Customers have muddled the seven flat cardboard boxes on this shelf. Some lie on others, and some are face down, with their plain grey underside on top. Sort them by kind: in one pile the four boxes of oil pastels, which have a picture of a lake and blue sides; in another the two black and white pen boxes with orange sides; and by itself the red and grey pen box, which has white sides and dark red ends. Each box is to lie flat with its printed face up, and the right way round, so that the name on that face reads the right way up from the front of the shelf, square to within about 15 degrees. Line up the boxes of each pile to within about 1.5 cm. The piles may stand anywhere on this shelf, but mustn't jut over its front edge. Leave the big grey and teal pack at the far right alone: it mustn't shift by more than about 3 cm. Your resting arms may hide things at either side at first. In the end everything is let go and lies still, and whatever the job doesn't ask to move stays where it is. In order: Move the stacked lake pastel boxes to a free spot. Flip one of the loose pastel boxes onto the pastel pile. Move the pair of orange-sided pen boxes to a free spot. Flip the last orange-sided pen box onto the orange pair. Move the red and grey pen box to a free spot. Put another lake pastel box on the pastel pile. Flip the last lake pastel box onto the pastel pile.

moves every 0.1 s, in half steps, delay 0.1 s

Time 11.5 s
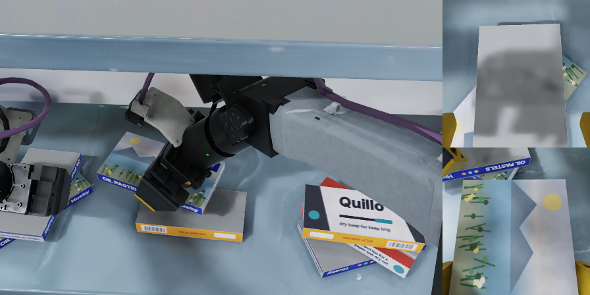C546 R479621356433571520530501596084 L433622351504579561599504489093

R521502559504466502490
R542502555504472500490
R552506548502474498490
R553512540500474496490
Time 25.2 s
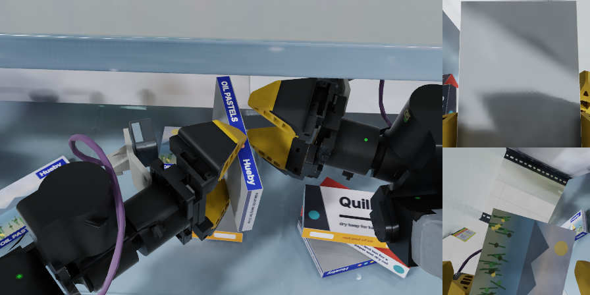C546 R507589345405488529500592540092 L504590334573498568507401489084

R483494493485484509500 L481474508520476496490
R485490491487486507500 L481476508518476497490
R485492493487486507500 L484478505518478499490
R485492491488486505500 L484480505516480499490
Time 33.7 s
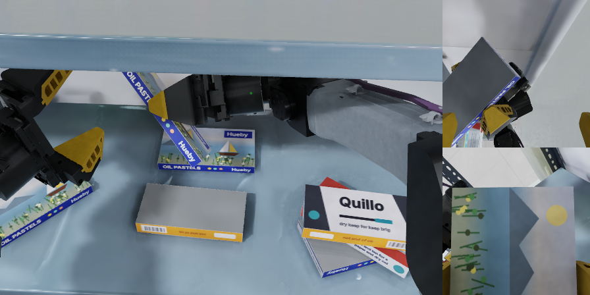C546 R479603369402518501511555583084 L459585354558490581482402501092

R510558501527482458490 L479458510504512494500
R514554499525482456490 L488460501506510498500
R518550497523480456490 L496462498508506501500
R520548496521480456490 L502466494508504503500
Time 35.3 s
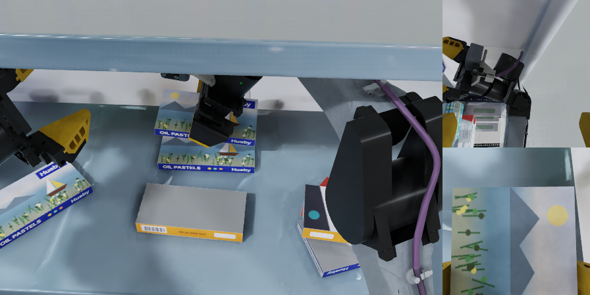C546 R494622386446583512507490599084 L455580356562488577479402502092

R498544476482494495490
R498544474480496498490
R496544472478496498490
R496542472478496500490
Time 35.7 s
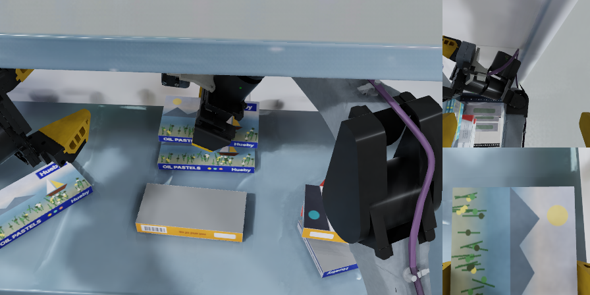C546 R494625387449585511505490599084 L455580356562488577479402502092

R494542472478496500490
R494540472478496500490
R496540470478496500490
R494540470478496500490
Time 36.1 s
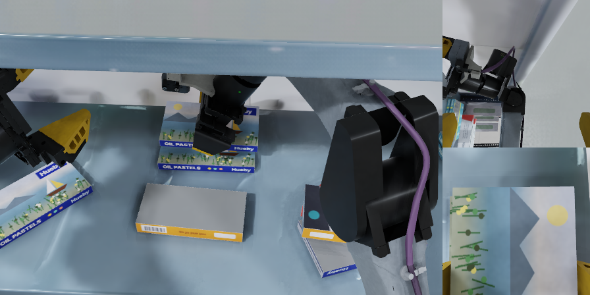C546 R494628387450586510505492600084 L455580356562488577479402502092

R496538470478496500490
R494536470478496502490
R496530470478496502490
R496526468480496502490
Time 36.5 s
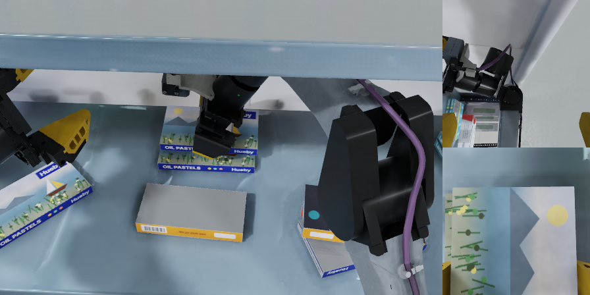C546 R494630387451587508505493600084 L455580356562488577479402502092

R496522468480496502490
R496520468480496502490
R494520472482498503490
R492514477486498503490
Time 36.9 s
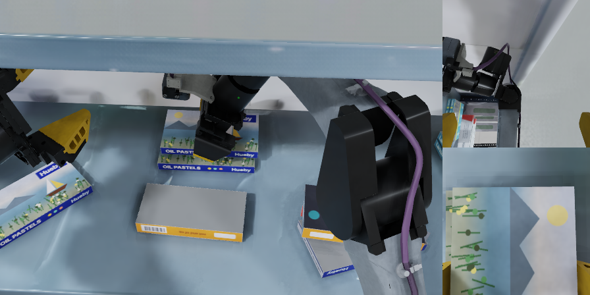C546 R495632386451587505504496600084 L455580356562488577479402502092

R493504485492498505490
R495500488494498502490
R498500494
hold
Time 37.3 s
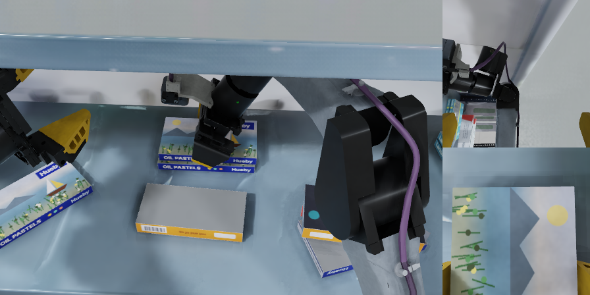C546 R494633384450587501503501600084 L455580356562488577479402502092

hold
hold
R500498502502500500514
R500498502502500500510
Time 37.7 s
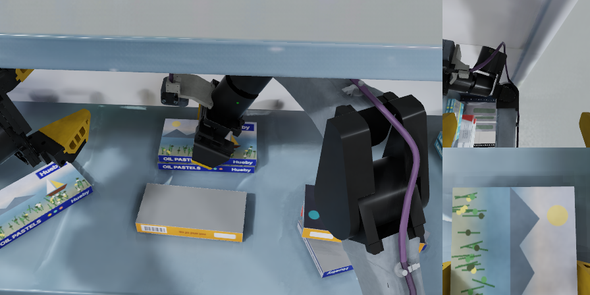C546 R494633383450587500503502600084 L455580356562488577479402502092

R500498502502500500509
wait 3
R500486504504502502500
R500472504508502503500
R500458504510502503500
R502446502514502505500
R502440502514500505500
R500436504517500507500
R498428502517500507500
R496422500517500509500
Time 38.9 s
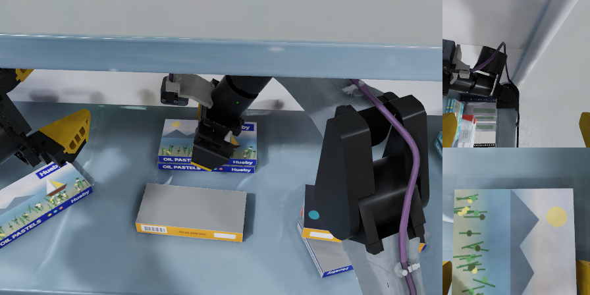C546 R493633383450586500503502600092 L455580356562488577479402502092

R484412497519498517500
R473412490518496525500
R457406483521492536500
R444404480523492544500
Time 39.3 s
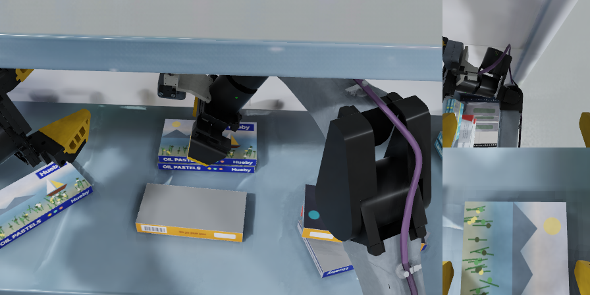C546 R491629382445584501501500600092 L455580356562488577479402502092

R434402481528490552500
R427402486530490556500
R427400486533492558500
R429398483533492560500
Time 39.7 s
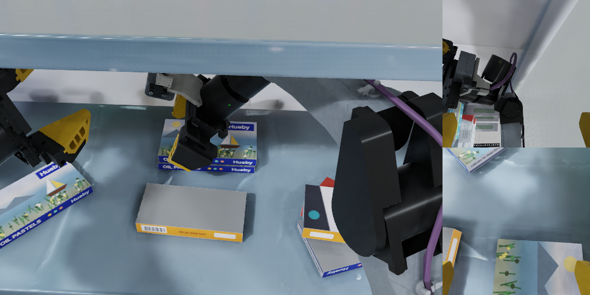C546 R483625377431572501497496600092 L455580356562488577479402502092

R443404468530496552500
R459408457527498544500
R492424450524506524500
R518438450519512507500
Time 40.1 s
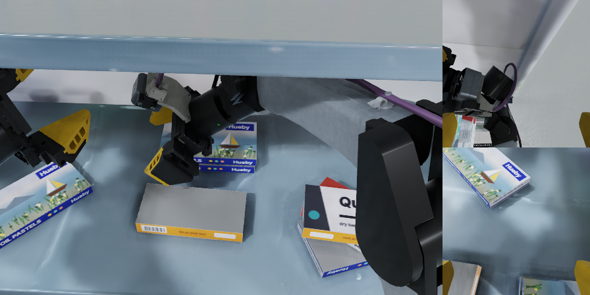C546 R475622369420559501495491599092 L455580356562488577479402502092

R533450459516514497500
R548472466511518483500
R561494465506520473500
R556500472502518474500
